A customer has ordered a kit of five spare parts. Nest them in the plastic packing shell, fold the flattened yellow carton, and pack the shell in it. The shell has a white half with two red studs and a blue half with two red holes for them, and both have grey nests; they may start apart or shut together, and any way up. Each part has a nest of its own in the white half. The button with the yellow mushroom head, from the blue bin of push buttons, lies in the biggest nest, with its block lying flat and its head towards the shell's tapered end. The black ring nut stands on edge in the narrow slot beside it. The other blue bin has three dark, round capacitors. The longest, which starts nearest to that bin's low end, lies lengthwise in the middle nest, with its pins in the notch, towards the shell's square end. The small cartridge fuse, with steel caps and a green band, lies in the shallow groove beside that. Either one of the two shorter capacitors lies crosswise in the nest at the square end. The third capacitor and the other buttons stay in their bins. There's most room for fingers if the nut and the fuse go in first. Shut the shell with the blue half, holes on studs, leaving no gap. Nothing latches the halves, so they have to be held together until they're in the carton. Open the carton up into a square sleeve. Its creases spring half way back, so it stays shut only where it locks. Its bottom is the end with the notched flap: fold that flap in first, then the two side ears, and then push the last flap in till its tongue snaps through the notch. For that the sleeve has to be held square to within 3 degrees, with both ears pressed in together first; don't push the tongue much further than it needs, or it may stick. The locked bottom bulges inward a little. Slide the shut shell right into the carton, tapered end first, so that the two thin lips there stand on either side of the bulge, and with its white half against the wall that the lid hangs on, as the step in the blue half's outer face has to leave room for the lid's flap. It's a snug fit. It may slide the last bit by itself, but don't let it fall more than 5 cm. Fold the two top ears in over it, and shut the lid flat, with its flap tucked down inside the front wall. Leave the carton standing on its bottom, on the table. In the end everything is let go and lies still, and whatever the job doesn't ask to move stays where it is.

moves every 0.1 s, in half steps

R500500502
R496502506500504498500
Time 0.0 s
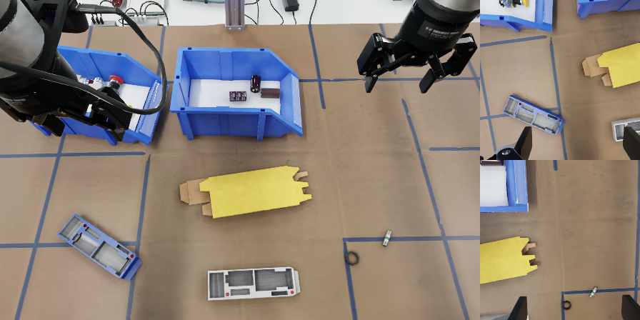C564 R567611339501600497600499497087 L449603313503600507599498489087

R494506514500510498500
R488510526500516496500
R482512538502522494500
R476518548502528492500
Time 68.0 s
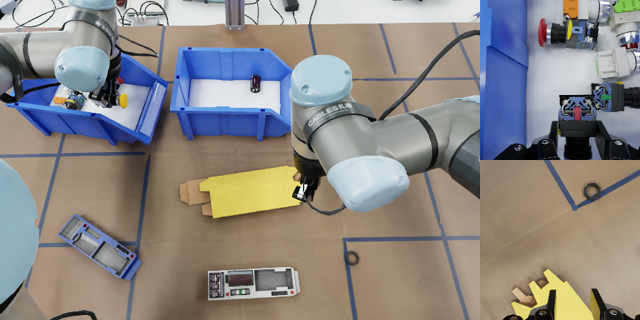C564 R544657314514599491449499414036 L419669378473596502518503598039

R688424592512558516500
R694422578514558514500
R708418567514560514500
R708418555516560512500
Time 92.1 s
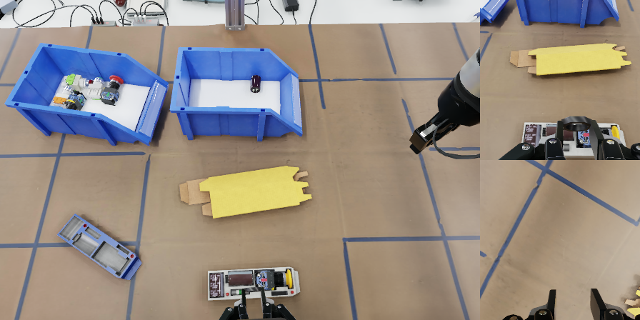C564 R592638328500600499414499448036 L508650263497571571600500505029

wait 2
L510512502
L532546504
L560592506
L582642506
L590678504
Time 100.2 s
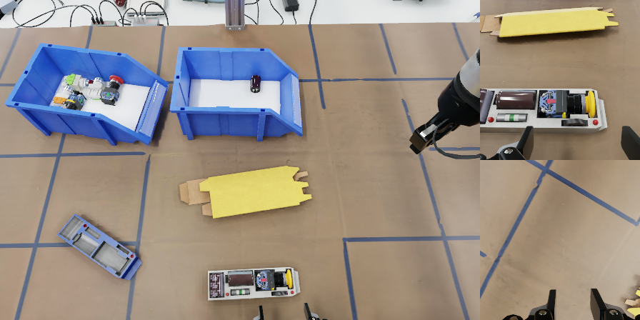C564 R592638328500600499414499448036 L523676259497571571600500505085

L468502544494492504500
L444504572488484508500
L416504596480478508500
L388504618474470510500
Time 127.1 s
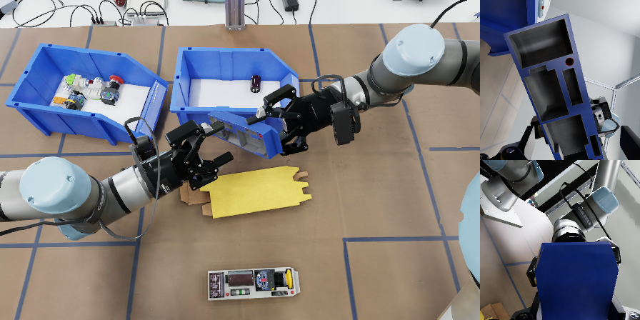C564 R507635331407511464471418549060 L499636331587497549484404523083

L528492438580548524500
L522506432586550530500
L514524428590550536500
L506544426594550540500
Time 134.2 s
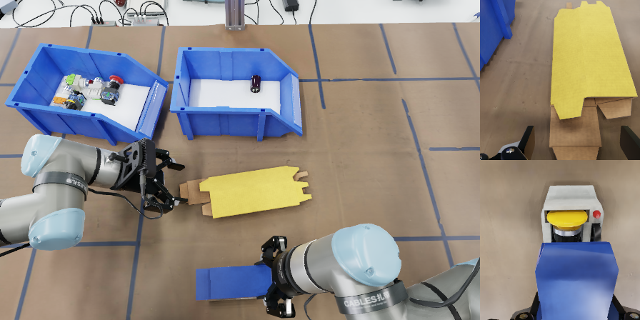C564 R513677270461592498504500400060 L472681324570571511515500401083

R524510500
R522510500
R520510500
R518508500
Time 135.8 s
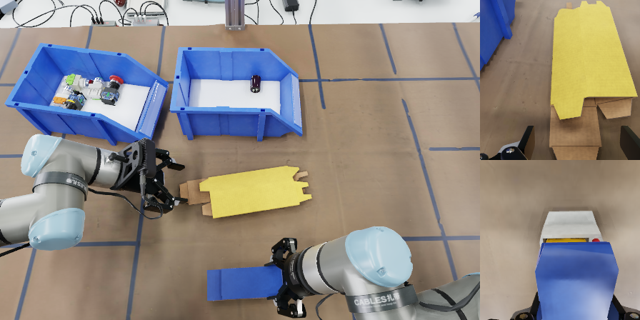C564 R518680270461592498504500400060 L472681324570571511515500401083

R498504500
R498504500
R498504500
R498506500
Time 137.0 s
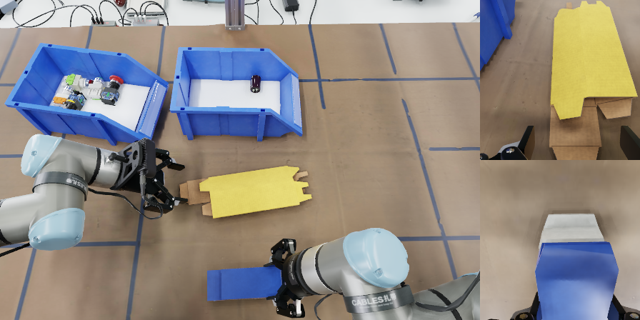C564 R518683270461592498504500400060 L472681324570571511515500401083

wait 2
R500502502
R500504502
R500508502
R500510502
R500508500
R500506500
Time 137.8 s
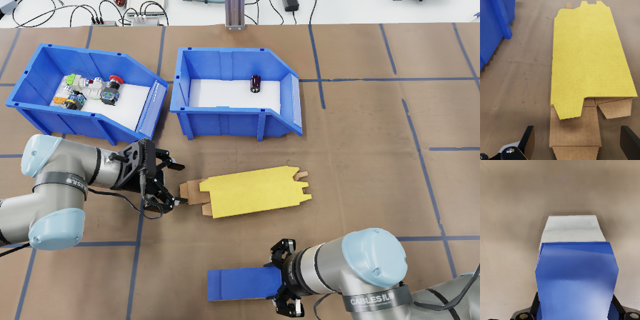C564 R518684270461592498504500400060 L472681324570571511515500401083

R500502500502500500514
R500500500502500500514
R500500500502500500514
R500500500500500500514
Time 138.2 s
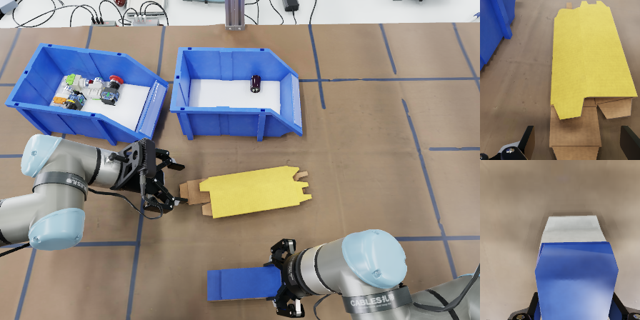C564 R518684270461592498504500400069 L472681324570571511515500401083

R500500500500500500510
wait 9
R502488502
R504476502
R506464502
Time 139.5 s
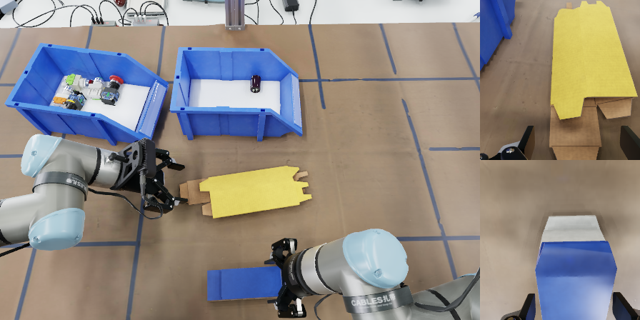C564 R518683270461592498504500400074 L472681324570571511515500401083

R504468500
R504464500500500500514
R506462500500500500514
R506460500500500500514
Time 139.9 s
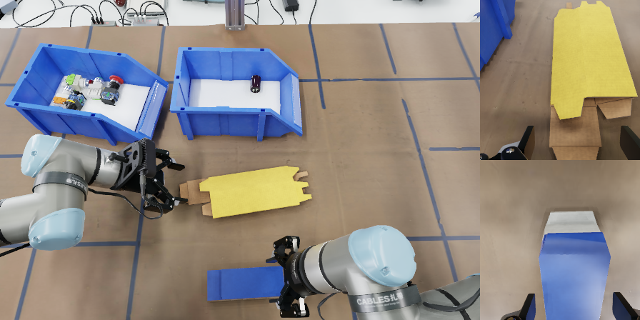C564 R519679270461592498504500400080 L472681324570571511515500401083

R506468500500500500514
R504478500
R502486500
R500494500
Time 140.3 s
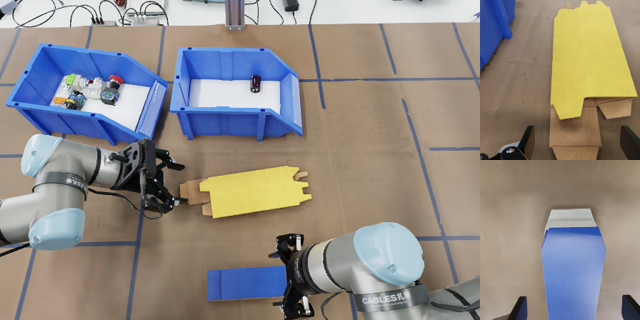C564 R519675270461592498504500400088 L472681324570571511515500401083

hold
hold
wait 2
R500500500500502500500
R500500504500508500500
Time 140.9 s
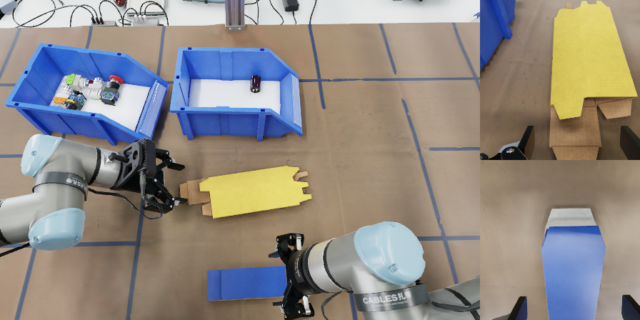C564 R519675270461592498504500400088 L472681324570571511515500401083

R498498510498516500500
R496498516498524500500
R496498522496534502500
R494496528494544504500
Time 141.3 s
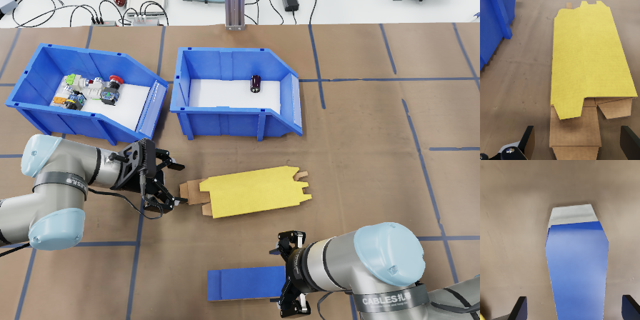C564 R519674272460592501495499400088 L472681324570571511515500401083

R494496534492552506500
R492494540490560508500
R492492544490566510500
R490488548488572512500
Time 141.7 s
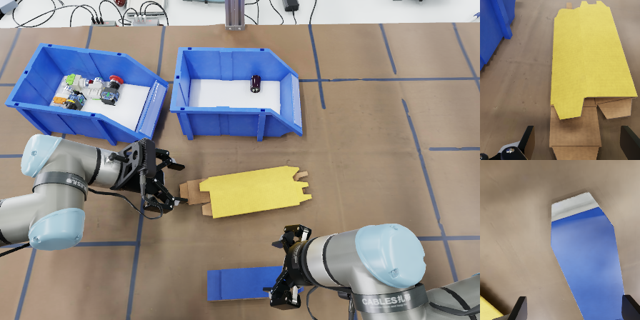C564 R517673277458591508471495404088 L472681324570571511515500401083

R490486550488576514500
R490484550486580516500
R490482550486582518500
R490482548486582522500
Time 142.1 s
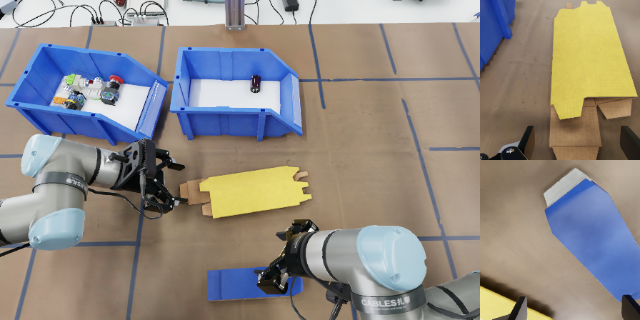C564 R516671283457589517443488419088 L472681324570571511515500401083

R490480548486580524500
R490480546484578526500
R490478544484576528500
R490478540484572528500
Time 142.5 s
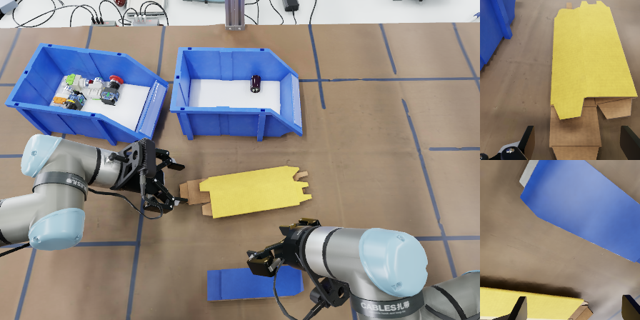C564 R515669289455585527421476443088 L472681324570571511515500401083

R492480536486566526500
R494480532486560526500
R494482528488552524500
R496484524490544522500
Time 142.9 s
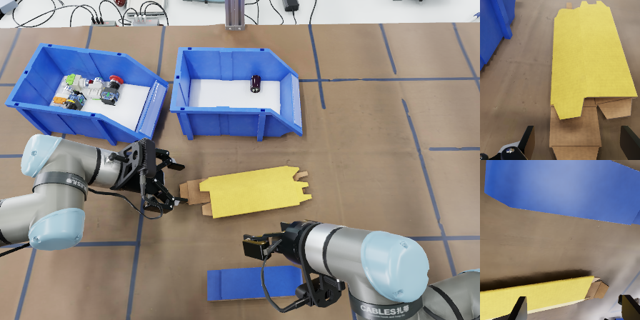C564 R514666293453582534413464466088 L472681324570571511515500401083

R498488518492536518500
R498492514494526512500
R500496508496516508500
R500500504498508504500
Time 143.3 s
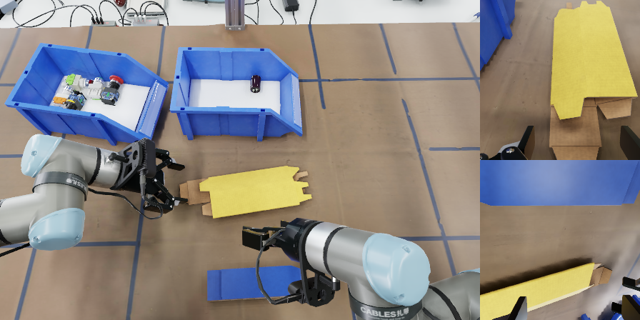C564 R513665295453580537412458478088 L472681324570571511515500401083

hold
hold
hold
hold
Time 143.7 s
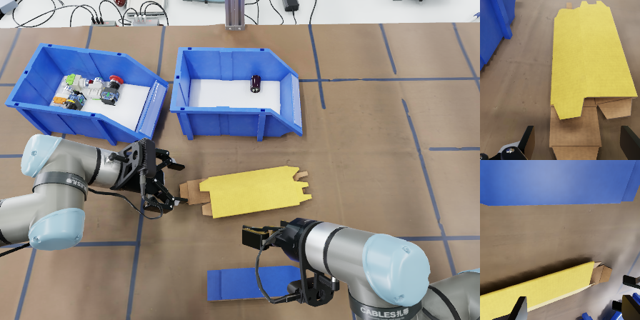C564 R513665295453580538412457479088 L472681324570571511515500401083

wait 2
R502500502498502500500
R502500504496506500500
R502502508494512500500
R502504516490522502500
R500506522488530504500
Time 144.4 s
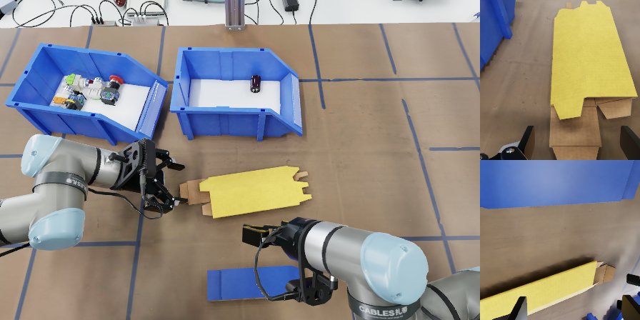C564 R514665296454580538411457484088 L472681324570571511515500401083

R500508526484538504500
R498508532482546506500
R498510538480554506500
R498512542478560508500
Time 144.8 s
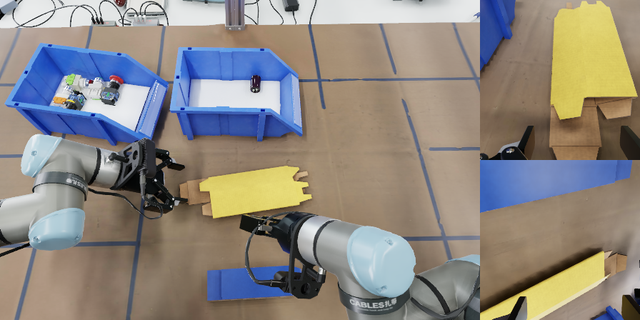C564 R514667299459583539411454504088 L472681324570571511515500401083

R496512546478566510500
R496512548478570512500
R494514550478574512500
R492514550480578514500
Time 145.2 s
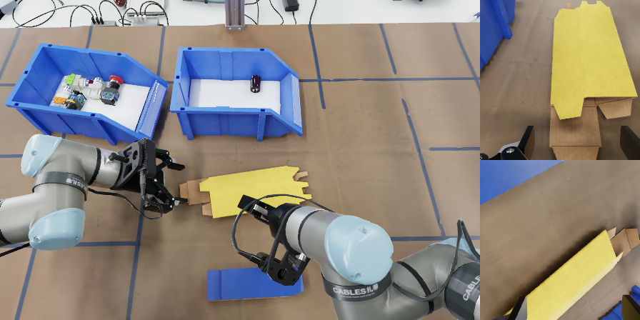C564 R513668305467585542419452534088 L472681324570571511515500401083

R492514550482580514500
R490514550486580516500
R488512548488580516500
R486510548492578516500
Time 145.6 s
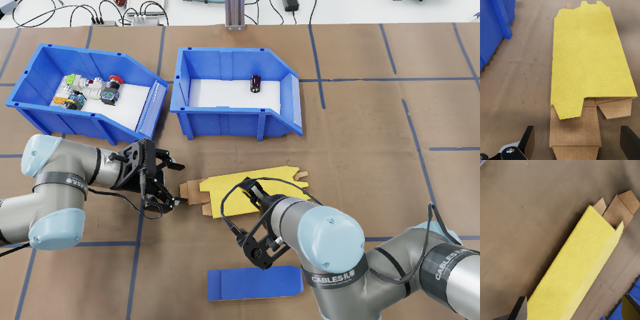C564 R512670310477586545438451561088 L472681324570571511515500401083

R484508546494574516500
R484508542496570516500
R484508538498566516500
R484506534500560516500
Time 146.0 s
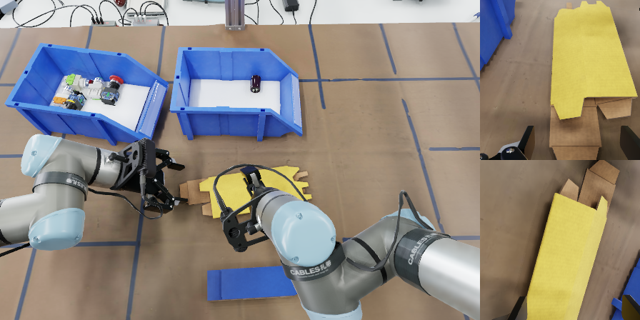C564 R511671315484586548459450576088 L472681324570571511515500401083

R486506530500552516500
R488504526502544514500
R488502520502536510500
R492500516502526508500
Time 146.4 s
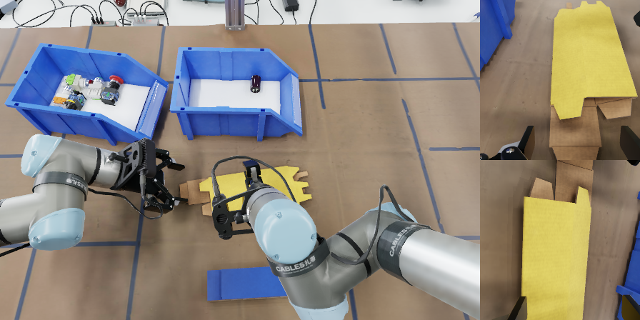C564 R509672318490585551481448583088 L472681324570571511515500401083

R494500510502516504500
R496500506500510502500
R496500504
hold
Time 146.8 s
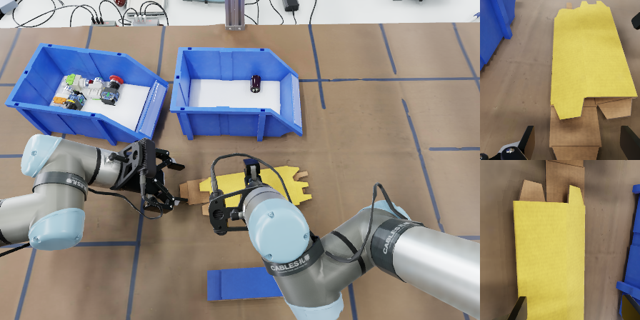C564 R509673319492585552486447584088 L472681324570571511515500401083

hold
hold
hold
hold
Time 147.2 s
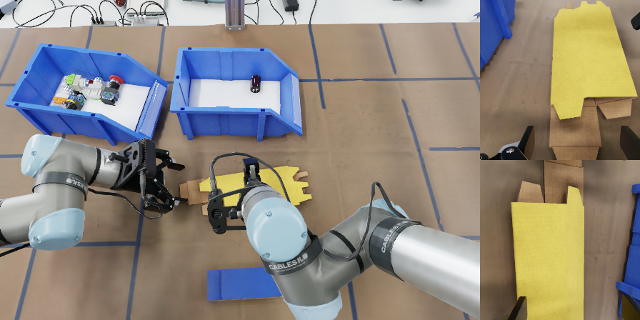C564 R509673320492585552487447584088 L472681324570571511515500401083

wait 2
R502510498 L504508500500500500494
R502522498 L508516500500500500494
R500530498 L510524500500498500494
R500536498 L512528500
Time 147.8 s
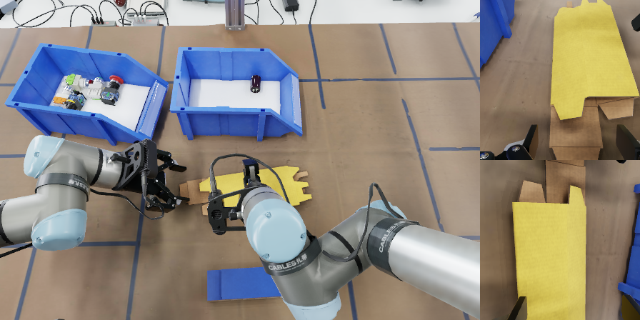C564 R509674320492585552487447584088 L472682324570571511515500401077

R500528498 L510522500
R500528498 L510522500
R500526498 L510520500
R502526498 L510520500
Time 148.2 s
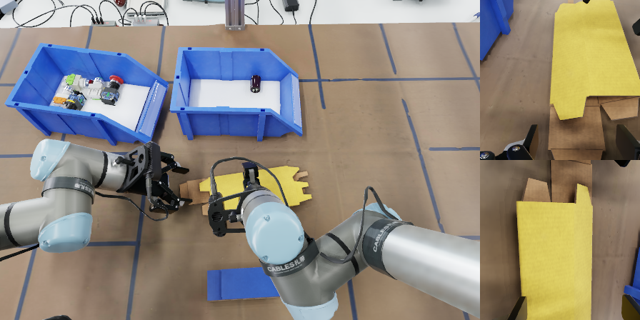C564 R508678320492585552487447584088 L473685325570571512516500401077

R502526498 L510518498
R502526498 L510518498
R500524498 L508516498
R500522498 L508516500
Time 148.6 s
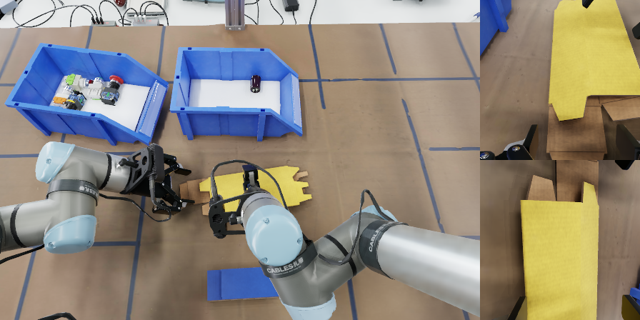C564 R508681319492585552487447584088 L474687325570571512516500401077

R500520498 L506514500
R500518498 L506512500
R502516496 L506512500
R502514498 L506510500
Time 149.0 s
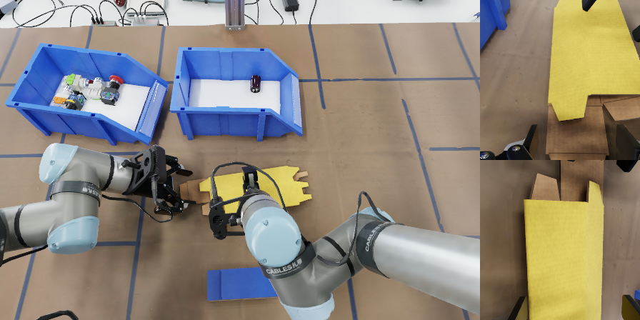C564 R508683319492585552487447584088 L475688325570571512516500401077

R502510498 L504510498
R502508498 L504508498
R500506500 L502508498
R500506500 L502508498
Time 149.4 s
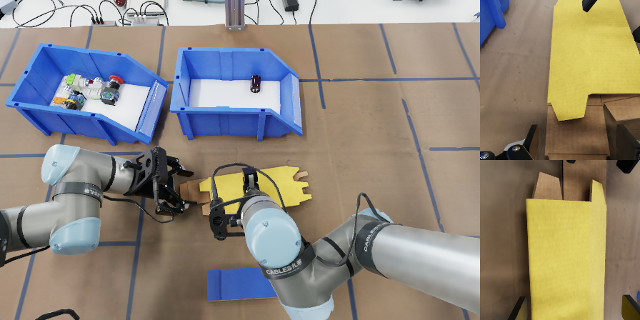C564 R508684319492585552487447584088 L475690325570571512516500401077

R500506500 L502508500
R500504500 L502508500
L502508500
R500502502 L502508500
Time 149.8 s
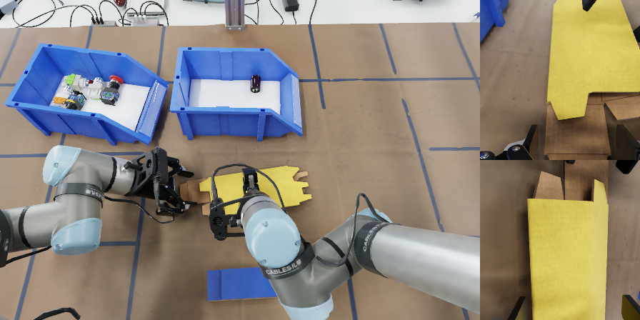C564 R508684319492585552487448584088 L475691325570571512516500401077

R500502504 L502508500
R500502504 L502508500
R500500506 L502508498
R500500506 L500508498
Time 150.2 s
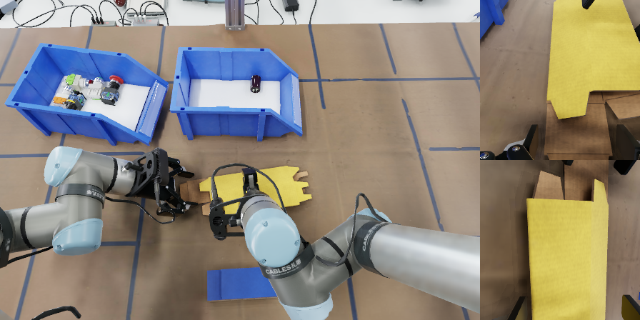C564 R508685320492585552487447584088 L475691325570571512516500401077

R500500506 L500506498
R500500506 L500504498
hold
L500502500500500500481
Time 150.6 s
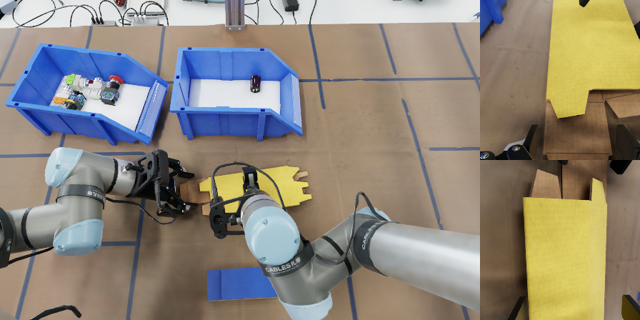C564 R508685320492585552487447584088 L475692324570571512516500401077

L500502500500500500481
L500500500500500500481
hold
L500500500500500502495
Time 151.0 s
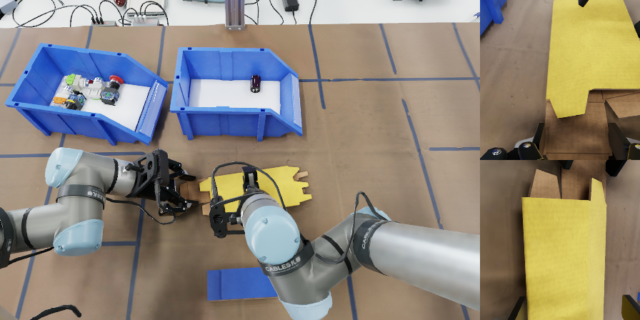C564 R508685320492585552487447584088 L476692324570571512516500401064

L500500500500500502495
L500500500500500502495
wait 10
R498498504496500500500
R498496510494500500500
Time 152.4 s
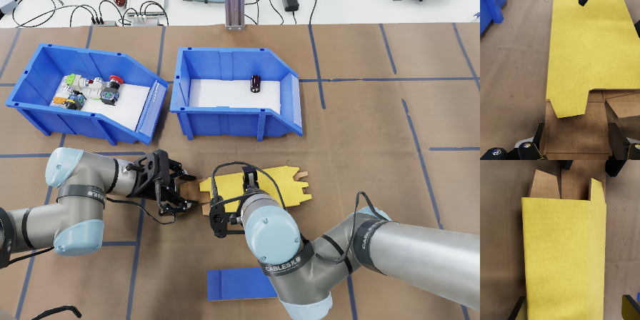C564 R508685320492585552487448584088 L475692324569571512516500401064

R496492516486500500500
R496488520480500498500
R496488522470500496500
R496486526464500494500
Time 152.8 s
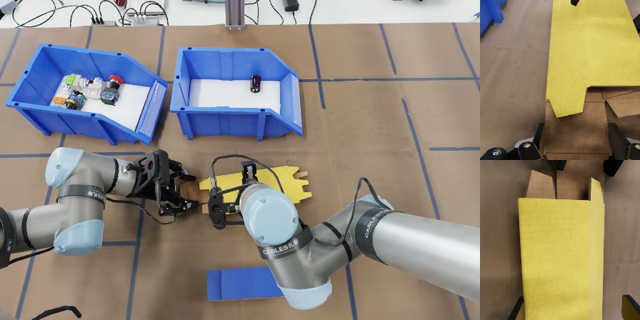C564 R508684322493589545486455588088 L475692324569571512516500401064

R496490526458500494500
R496492526456500494500
R496494526454500494500
R496496524454500494500
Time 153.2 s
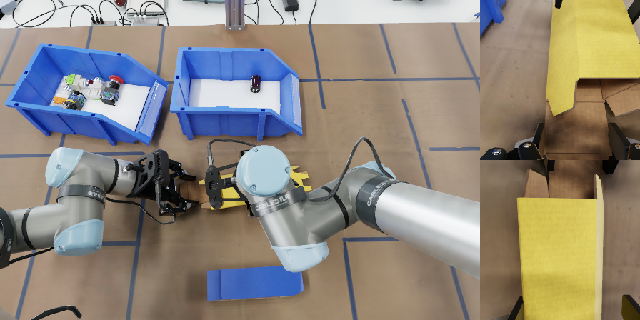C564 R507683325495596528485472595088 L475692324569571512516500401064

R496502524454500492500
R498510524454500492500
R498516520460500494500
R498522518466500494500
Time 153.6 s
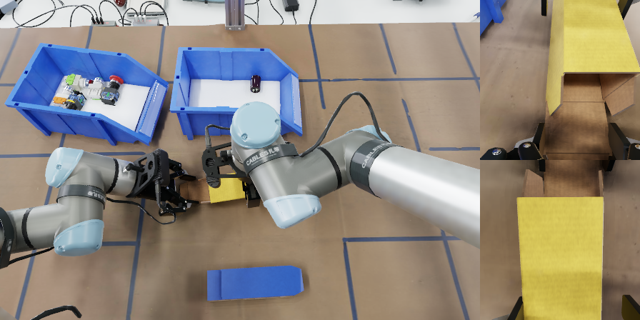C564 R507684328498600510485490598088 L475692324569571512516500401064

R498528512474500496500
R500532508480500498500
R500536502488500498500
R502536498492500500500
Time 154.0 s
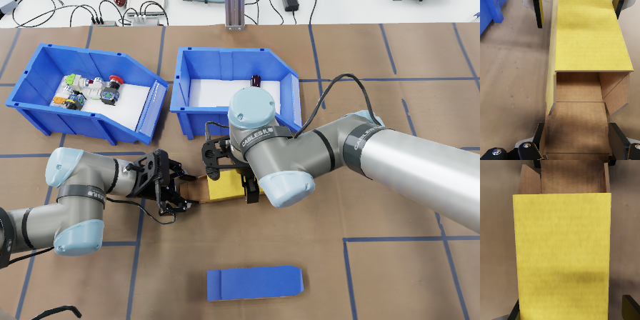C564 R507687329500600501485499599088 L475692324569571512516500401064

R500528500494500500462
R500520504496500500462
R500512504498500500462
R498508506
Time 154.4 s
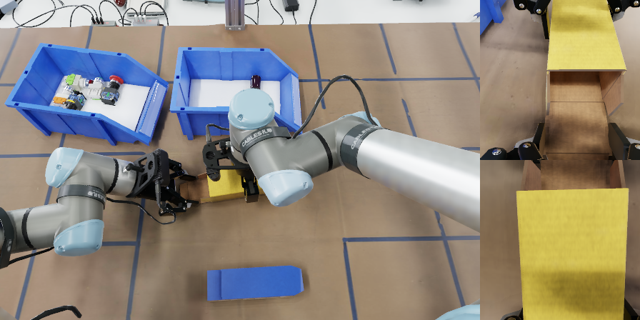C564 R507690329500600499485501599071 L475692324569571512516500401064

R500504504500500500476 L500500500500500500514
R500504502500500500482 L500500500500500500512
R500504500500500500482 L500500500500500500512
R500504500500500500482 L500500500500500500512
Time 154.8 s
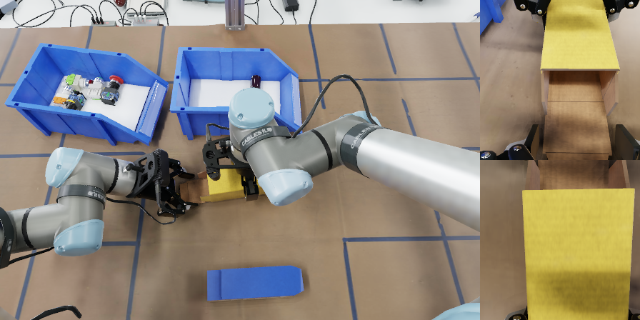C564 R507690329500600499485501599068 L475692324569571512516500401076

R500504500
R500504500
R500504500
R500504500
R500504500
R500504500
R500504500
R500504500 L500492500
R500504500 L498484500
R500504500 L498478500
R500504500 L498474500
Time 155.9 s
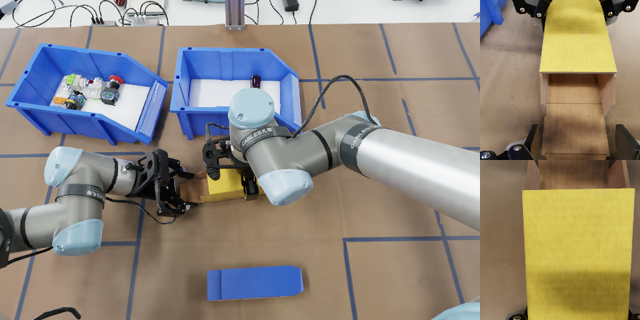C564 R507690330499600499485501599068 L475691324569571512516500401076

R500504500 L498476500
R500504500 L496478502500500500460
R500504500 L492480502500500500460
R500504500 L490480502500500500460
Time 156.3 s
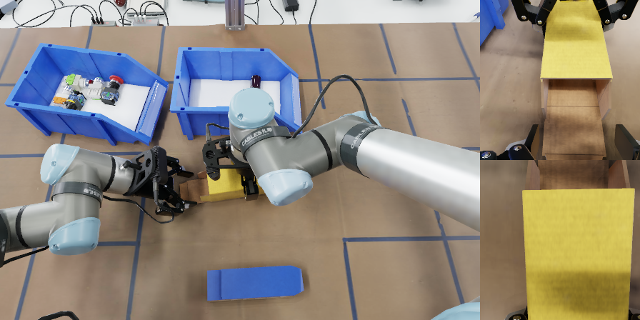C564 R507690330499600499485501599068 L475688324569571511516500401067

R500504500 L490482500
R500504500 L490484500500500500460
R500504498 L492484500502500500474
R500504498 L492486500502500500482
